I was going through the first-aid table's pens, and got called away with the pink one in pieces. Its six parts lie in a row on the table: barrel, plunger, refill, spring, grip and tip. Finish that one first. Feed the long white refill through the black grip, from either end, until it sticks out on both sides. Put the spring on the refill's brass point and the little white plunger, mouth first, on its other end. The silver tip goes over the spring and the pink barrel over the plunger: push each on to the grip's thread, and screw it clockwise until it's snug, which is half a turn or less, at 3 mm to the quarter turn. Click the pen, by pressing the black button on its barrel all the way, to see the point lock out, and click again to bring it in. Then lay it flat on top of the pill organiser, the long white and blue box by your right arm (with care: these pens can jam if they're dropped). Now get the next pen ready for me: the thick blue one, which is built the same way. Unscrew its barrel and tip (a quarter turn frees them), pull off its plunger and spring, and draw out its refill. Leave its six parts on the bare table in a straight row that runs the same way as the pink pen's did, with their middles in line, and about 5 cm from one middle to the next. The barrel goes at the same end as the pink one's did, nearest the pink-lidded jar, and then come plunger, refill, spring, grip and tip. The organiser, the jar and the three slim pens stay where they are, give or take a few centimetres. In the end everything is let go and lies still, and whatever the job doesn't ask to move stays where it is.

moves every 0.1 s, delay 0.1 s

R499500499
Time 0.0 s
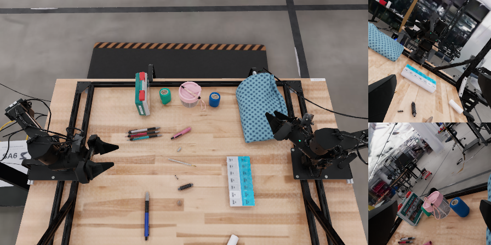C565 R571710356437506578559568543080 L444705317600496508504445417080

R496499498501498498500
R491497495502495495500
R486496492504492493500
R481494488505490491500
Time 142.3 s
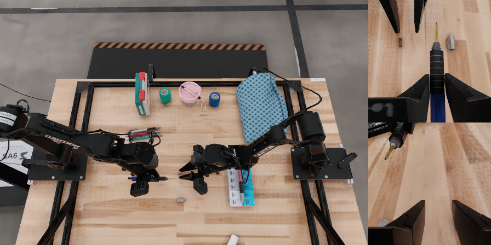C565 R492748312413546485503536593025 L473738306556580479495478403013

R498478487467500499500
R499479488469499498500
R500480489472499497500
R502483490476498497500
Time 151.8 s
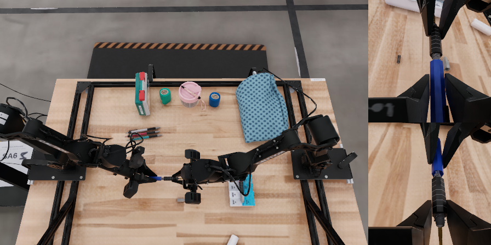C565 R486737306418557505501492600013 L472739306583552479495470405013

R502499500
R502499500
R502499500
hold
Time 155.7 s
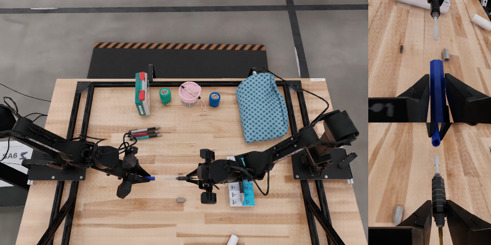C565 R499736306418556505501492600014 L466739306583553481497470405013

hold
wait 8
L503500502
L512500507502500500490
L523501515505500500490
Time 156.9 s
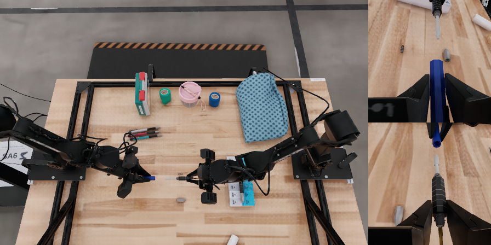C565 R499736306417556505501492600014 L467739307583553482498470404013

L533502522507500500490
L540506533508499501490
L544511542508499501490
L544517550509499501490
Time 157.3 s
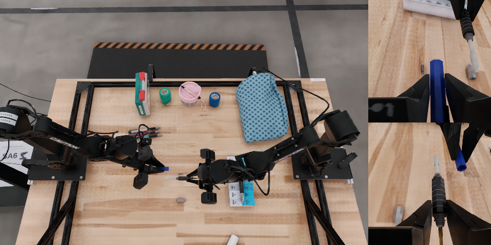C565 R499736306417556505501492600014 L482742320582556488499480402013

L541522557509499501490
L535525560508499500490
L528527558507499500490
L520525552506499500490
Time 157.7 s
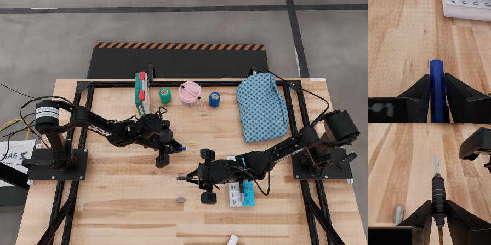C565 R499736306417556505501492600014 L496752343582558495501490400013

L513521541505499500490
L506514526
L503505511
hold
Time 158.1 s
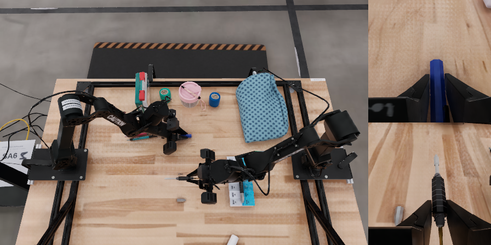C565 R499736306417556505501492600014 L499758354582558498502495400013

hold
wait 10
L498504500502501502490
L497509499503502504490
L498508500503501502490
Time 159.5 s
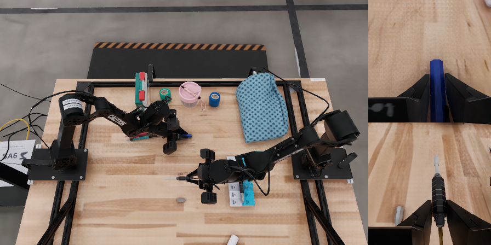C565 R499736306417556505501492600014 L499759354580560498500496400013

L499506500
L500502500500500500514
L500501500500500501512
L500500501500499500510
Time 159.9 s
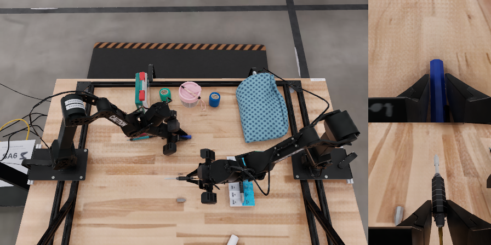C565 R499736306417556505501492600014 L499761354580560498500498400023

hold
hold
hold
L497495500
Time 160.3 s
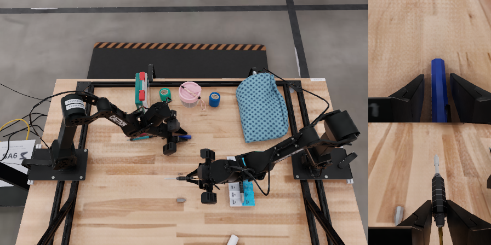C565 R499736306417556505501492600014 L499761354580560499500498400023

L495489499
L494487500
L493488500
L491488500
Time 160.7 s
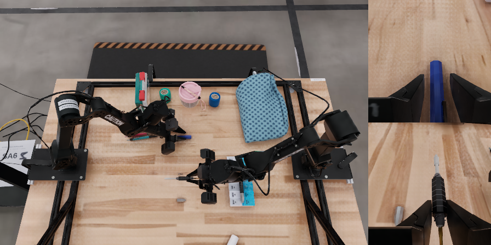C565 R499736306417556505501492600014 L497757354580560499500498400023

L490488500
L492491500
L492492499
L491489500
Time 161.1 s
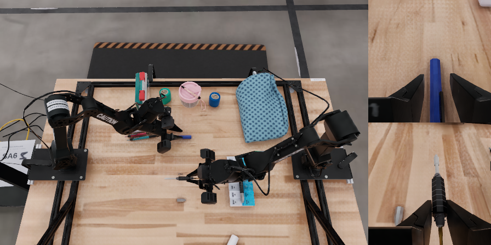C565 R499736306417556505501492600014 L493753354580560499500498400023

L490489500
L492492500
L496496500
L499498501
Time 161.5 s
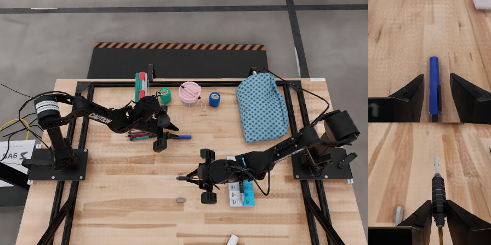C565 R499736306417556505501492600014 L490749353580560499500498400023

hold
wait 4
L500498495
L499497482
L497494464501501500500
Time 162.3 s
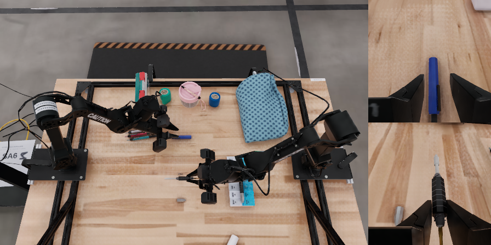C565 R499736306417556505501492600014 L490749351580560498500498400023

L494491449502501499500
L488488442502501498500
L481487439501500496500
L475487440500500495500
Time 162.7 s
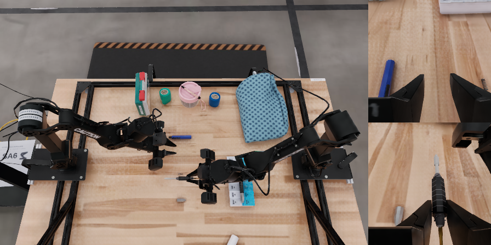C565 R499736306417556505501492600014 L486744329582558499498501400023

L472487445499500494500
L470488454498501494500
L471491464497501494500
L477492474497500494500
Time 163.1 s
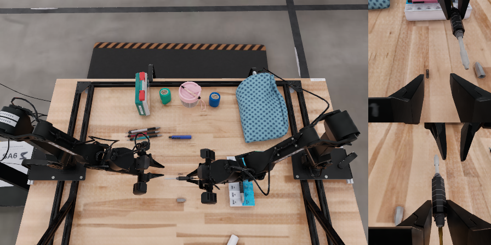C565 R499736306417556505501492600014 L475739309586551497496500400023

L485496486499500497500
L494498495
L499500500
hold
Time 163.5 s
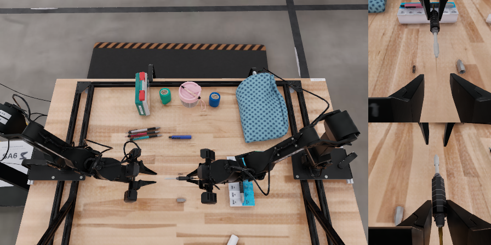C565 R499736306417556505501492600014 L472737306588548497497499400023

hold
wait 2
R499500500500500500490 L502501500
R498501501 L504501500
R496500500 L506501499
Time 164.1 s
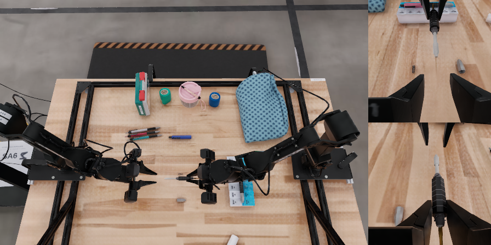C565 R499736305417556505501492600013 L472738306588548497497499400023

R495501500 L508501499
R493501500 L509501500
R493501500 L510500500
R493500500 L510500500
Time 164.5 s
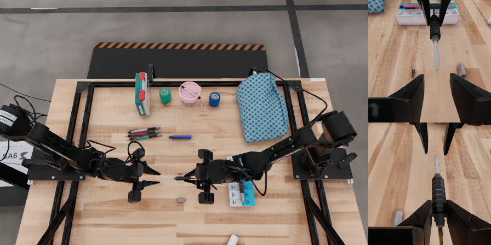C565 R496736306417556506502492600013 L476738306588548497497499400023

R494500500 L509500499
R496501500 L506500500
R498500500 L503500501500499500477
L501500500500500500477
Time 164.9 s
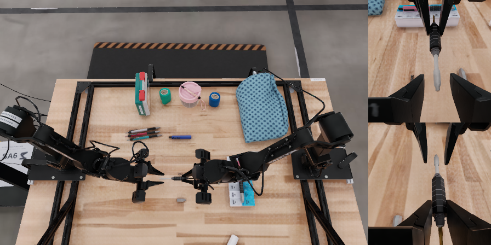C565 R495736306417556506502492600013 L478738306588548497497499400013

L500500499500500500487
hold
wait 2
R503499499 L498501500
R505499500 L497500500
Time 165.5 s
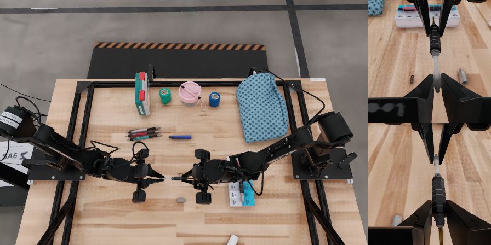C565 R495736306418556506501492600013 L478738306588548497497499400005

R506500500 L497501501
R505500500 L498500500
R505499501 L498500500
R505499500 L497501500
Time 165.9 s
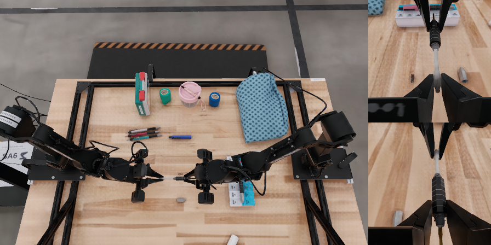C565 R497736306418557505501492600013 L477738306588548497497499400005

R504500500
R503500500 L498501500
R503499499
R503500500 L499500501
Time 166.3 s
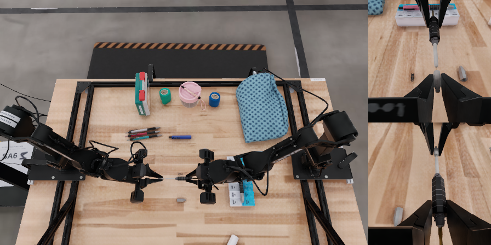C565 R498736305418556505501492600013 L477738306588548497497500400005

R504500501 L499500501
R503500501 L498500500
R503499500 L498500501
R502499500 L499500501
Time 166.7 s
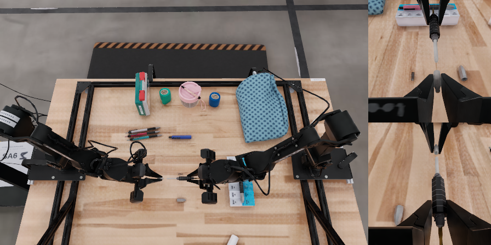C565 R500736306418556505501492600013 L476738306588548497497499400005

R503499500 L499500500
R503500501
R503500501 L498500501
R502499500
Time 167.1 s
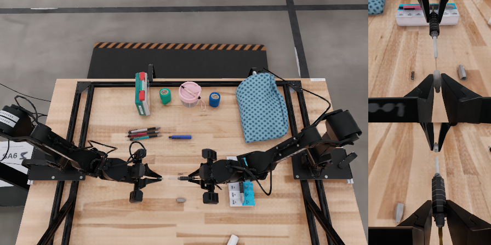C565 R501736306418556505501492600013 L476738306588548497497499400005

R502499500 L499500500
R503500500 L499501500
R502500500
hold
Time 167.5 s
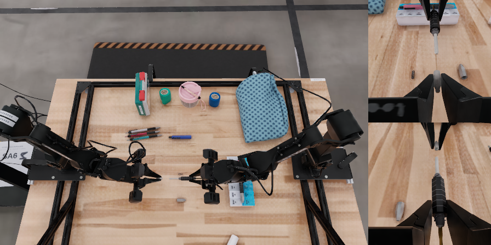C565 R501736305418556505501492600013 L476738306588548497497500400005

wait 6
L503502503
L514507512500500501496
L527513526501499502496
L535520540501499503496
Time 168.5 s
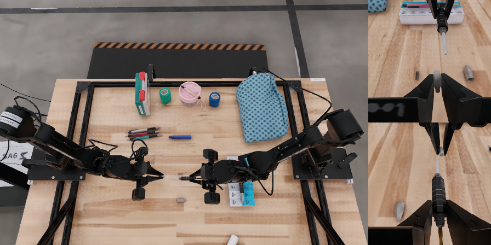C565 R501736305418556506501492600013 L481741311587549498498499400005

L536527553501499503496
L531530560500499503496
L524529560
L515525551
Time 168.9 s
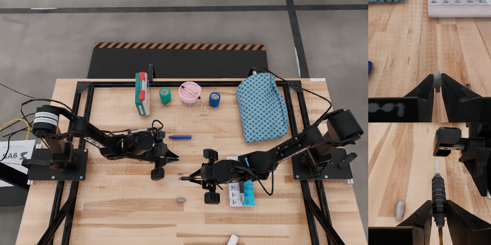C565 R501736305418556506501492600013 L492753334585553500501498400005

L507516533
L503507513
L501502502
hold
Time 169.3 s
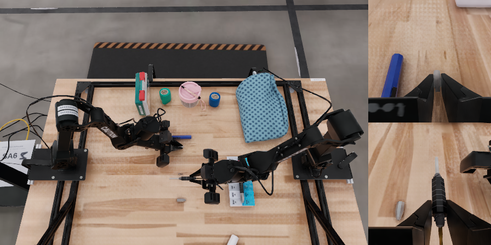C565 R501736305418556506501492600013 L494757341585553499500498400005

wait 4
L499504500
L498508500
L497509500
L498508500500499500496
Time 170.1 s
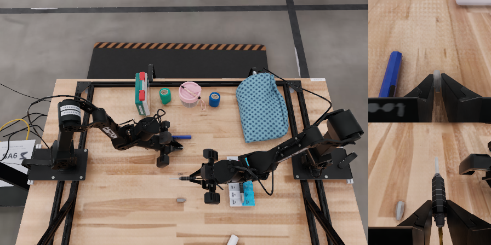C565 R501736305418556506501492600013 L494759342585552499500498400005

L498506499
L498505499
L499503500499500500514
L500501500499500500514
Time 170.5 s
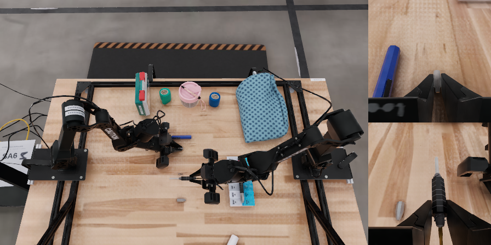C565 R501736305418556506501492600013 L494761341585552499500498400007

L500501500500500500511
hold
hold
hold
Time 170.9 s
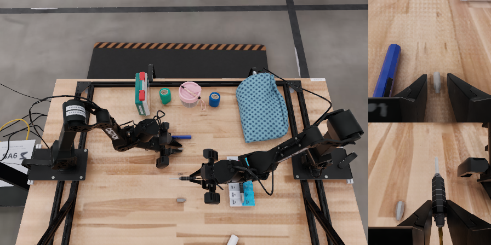C565 R501736305418556506501492600013 L493761341585552499500498400017

hold
L496495500
L494489501
L493486500
L494487499
L492488499
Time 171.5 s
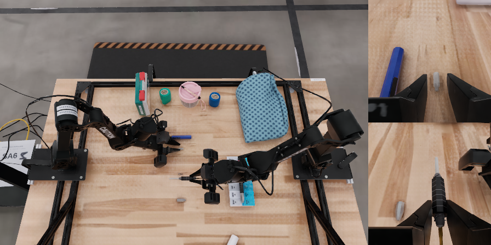C565 R501736305418556506501492600013 L491756341585552500501498400017

L491489499
L490488499
L490489500
L492491500
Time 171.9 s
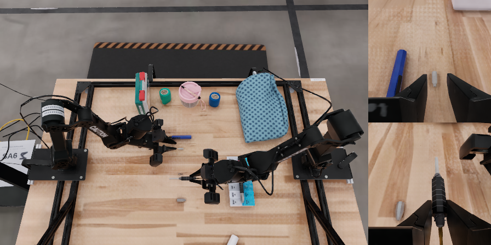C565 R501736305418556506501492600013 L487752341585552499501498400018

L496496499
hold
hold
hold
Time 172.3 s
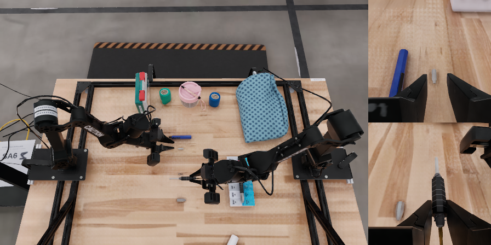C565 R501736305418556506501492600013 L486751341585552499501498400018

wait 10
L500498495
L500494481
L499489462
L495485449
L489481443499501499500
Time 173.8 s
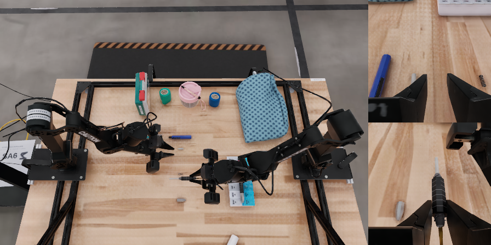C565 R501736305418556506501492600013 L486747328585552499500499400018

L484480444499501498500
L481482450499500497500
L482486461499500497500
L488490478
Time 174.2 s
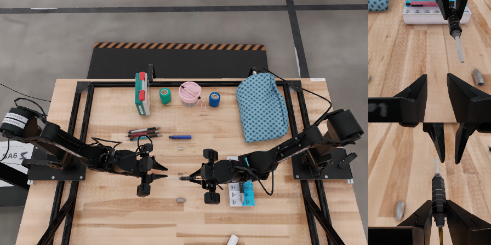C565 R501736305418556506501492600013 L479739308587549498499498400018

L495495491
L499499499
hold
hold
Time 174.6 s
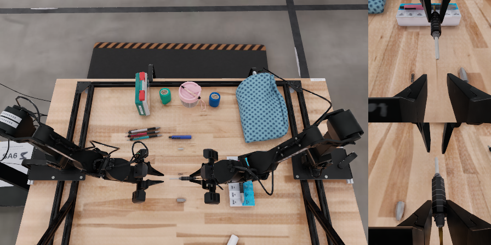C565 R501736305418556506501492600013 L478738306588548498498499400018

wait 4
R499500500 L502499499
R497500500 L503499499
R495500500 L505497499
R494501500 L506498500
R489500500 L510498499
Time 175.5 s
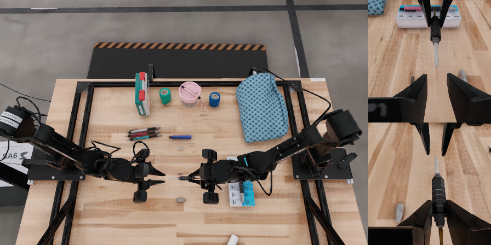C565 R500736305417556506502492600013 L480737306588548498499498400018

R487501500 L514499499
R489501500 L511500500
R495500500 L505500500500500499482
L501499500500500499482
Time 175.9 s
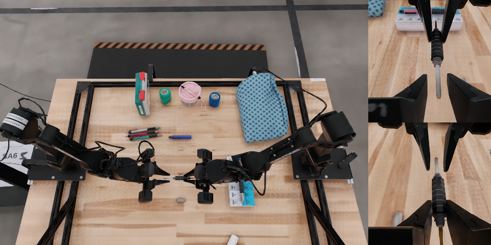C565 R496736306417556506502492600013 L483737306588548498499498400008

L500500499500501500492
hold
hold
hold
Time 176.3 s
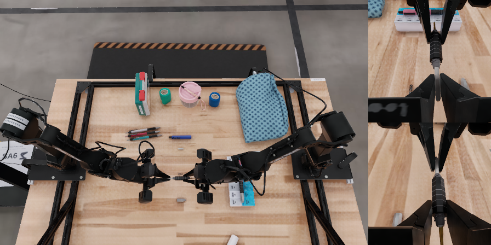C565 R496736306418556506502492600013 L483737306588548497498498400003

R506501500 L495500500
R510501500 L491501501
R512500500 L489501501
R511500500 L489501500
